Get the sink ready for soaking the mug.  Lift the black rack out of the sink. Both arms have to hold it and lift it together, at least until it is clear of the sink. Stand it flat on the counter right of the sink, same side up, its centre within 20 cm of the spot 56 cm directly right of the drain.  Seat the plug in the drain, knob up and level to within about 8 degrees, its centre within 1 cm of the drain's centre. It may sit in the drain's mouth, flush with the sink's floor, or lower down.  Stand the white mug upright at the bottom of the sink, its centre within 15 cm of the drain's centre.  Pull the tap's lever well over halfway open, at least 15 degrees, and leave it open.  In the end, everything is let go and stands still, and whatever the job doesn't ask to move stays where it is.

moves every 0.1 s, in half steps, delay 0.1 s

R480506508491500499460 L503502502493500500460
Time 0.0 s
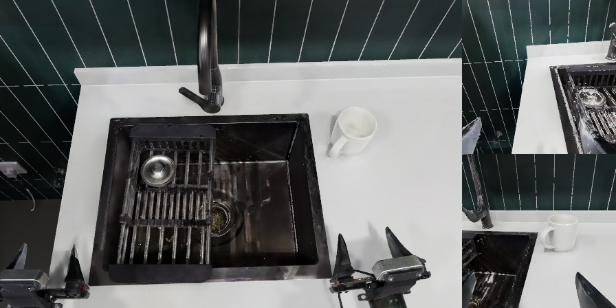C563 R563674303483501598598504517088 L417680294497507600600505503088

R460512518482502497460 L509504504488500499460
R450510526476506495470 L513502507481498499460
R451504527475510497489 L513500509477496498475
R450504528475510497500 L512502511474496499488
R447506529474508499500 L513506509474496499500
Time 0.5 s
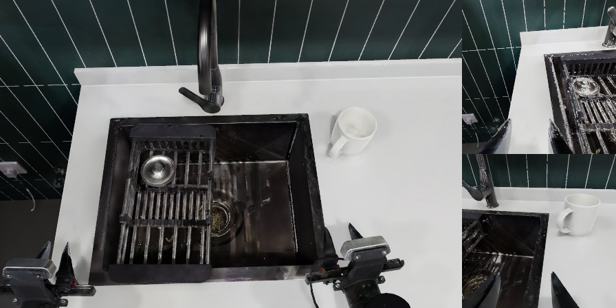C563 R551679307482522596598502518045 L421682295498521598600505501032

R445508529473508500500 L513506509472496497500
R443512528471508499500 L513506509472496497500
R444516526470508498500 L513506509472496497500
R445518525470508498500 L516508509471496499500
R444518524468508497500 L514508508471496499500
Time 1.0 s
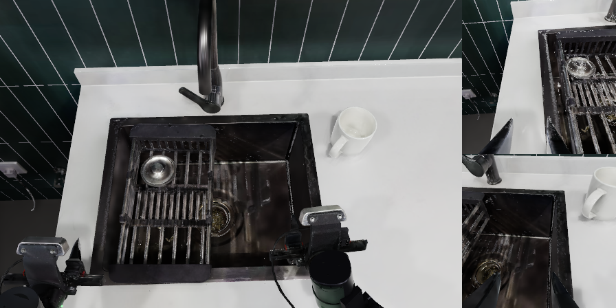C563 R537682313487545588599503514045 L425683298498543590600504500030

R444520524468506497500 L514508508471496499500
R445522522468506497500 L515508506470496498500
R443522521466506496500 L515510506470496498500
R440522519466504496500 L515512506471496499500
R442524520466504496500 L515512506471496499500
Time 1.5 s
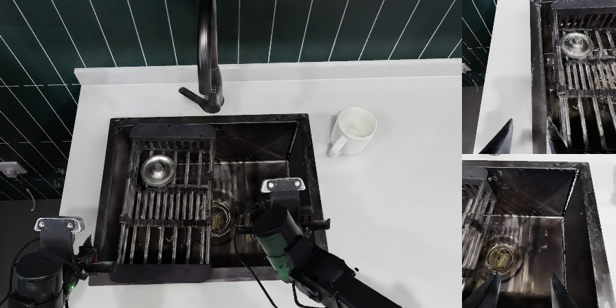C563 R522686320492566575600502509045 L430686300498564577600502500030

R443526518469504495500 L515512506471496499500
R444526516469504495500 L517512507471498499500
R445528515469504495500 L520514507471498496500
R445530515469504495500 L521516505471498496500
R445532515471504496500 L521518505470498498500
